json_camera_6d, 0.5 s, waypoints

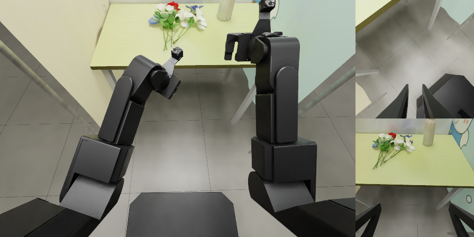R 201 -225 480, -4 -51 86, 100 -4 2, 99. L -19 -104 547, 34 7 94, 77 55 -32, 19. Base. Camera 547, 0 -49 -87
{"right": {"position": [0.201, -0.225, 0.480], "rotation": [-0.021, -0.861, -0.509, 0.999, -0.038, 0.022], "gripper": 0.099}, "left": {"position": [-0.019, -0.104, 0.547], "rotation": [0.534, -0.835, -0.134, 0.774, 0.547, -0.321], "gripper": 0.019}, "base": [0.000, 0.000, 0.000]}

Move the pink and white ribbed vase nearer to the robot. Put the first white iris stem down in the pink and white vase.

{"right": {"position": [0.202, -0.225, 0.480], "rotation": [-0.022, -0.861, -0.508, 0.999, -0.038, 0.021], "gripper": 0.099}, "left": {"position": [-0.019, -0.104, 0.547], "rotation": [0.535, -0.834, -0.135, 0.773, 0.548, -0.321], "gripper": 0.020}, "base": [0.024, -0.004, 0.000]}
